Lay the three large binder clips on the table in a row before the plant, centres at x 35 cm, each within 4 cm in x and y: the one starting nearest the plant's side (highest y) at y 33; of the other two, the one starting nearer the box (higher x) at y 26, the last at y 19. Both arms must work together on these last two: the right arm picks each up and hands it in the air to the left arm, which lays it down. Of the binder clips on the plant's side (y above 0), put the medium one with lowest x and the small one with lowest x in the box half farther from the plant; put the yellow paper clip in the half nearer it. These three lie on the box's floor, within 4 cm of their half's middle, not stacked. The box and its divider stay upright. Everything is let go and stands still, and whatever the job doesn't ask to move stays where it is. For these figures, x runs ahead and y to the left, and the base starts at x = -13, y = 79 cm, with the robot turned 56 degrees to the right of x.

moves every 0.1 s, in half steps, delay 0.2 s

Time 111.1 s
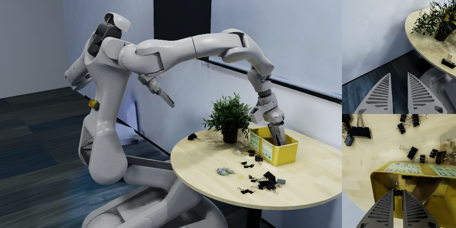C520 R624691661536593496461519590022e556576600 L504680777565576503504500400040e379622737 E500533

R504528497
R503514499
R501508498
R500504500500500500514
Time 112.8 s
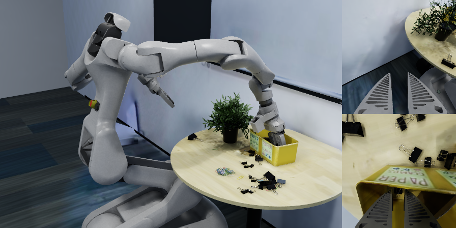C520 R624698660534594494461520590030e556581602 L504680777565576503504500400040e379622737 E500533

R474398512
R475398510
R473400505503504499500
R471400499504508500500e491454469
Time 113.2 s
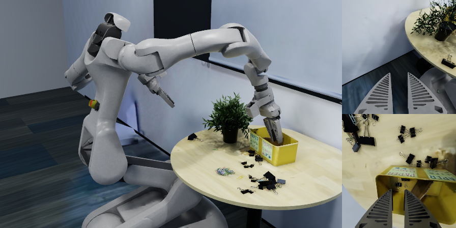C520 R617681661534594494461520590030e556569597 L504680777565576503504500400040e379622737 E500533

R475434461506528505500e492470452
R477472420508548511500
R481492402507554512500
R481494406509554513500
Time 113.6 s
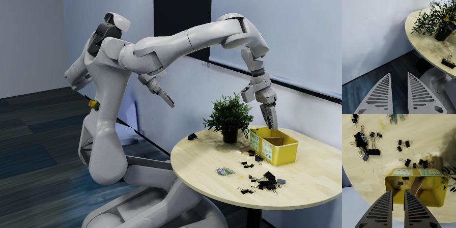C520 R611667656530595493473516595030e554561589 L504680777565576503504500400040e379622737 E500533

R481500406509556513500
R481506406508556515500e481488439
R479518410508556515500e480490446
R489518423510554512500
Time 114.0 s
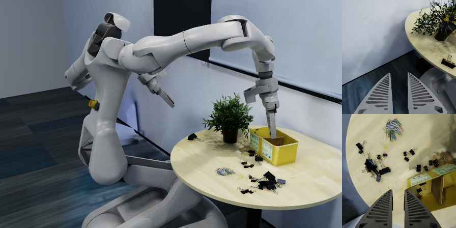C520 R606668636515598488510510599030e552561576 L504680777565576503504500400040e379622737 E500533

R484534423510554512532
R480546421509556513532
R478552422508556515516e483520458
R479560421507556517500e483522463
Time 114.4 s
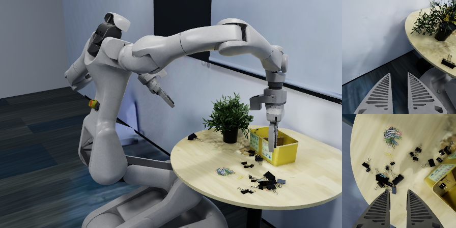C520 R602675619501600491546507589052e548563565 L504680777565576503504500400040e379622737 E500533

R490546435507548512500
R487544440506542510500
R490528466504524506500
R496508489501510503500
